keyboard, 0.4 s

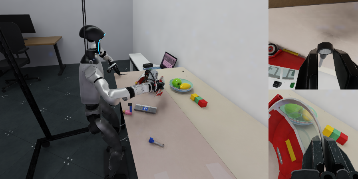R 184 422 748, 77 19 61, 63 -35 -69, 3. L -140 555 1177, 59 74 -33, 13 32 94, 19. Camera 587, 0 53 85, 100 0 0

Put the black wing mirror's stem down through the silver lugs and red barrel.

R> a15 f21 s3 k10 l10 x3 L> d20 r8 s23 k13 q9 l4 x19
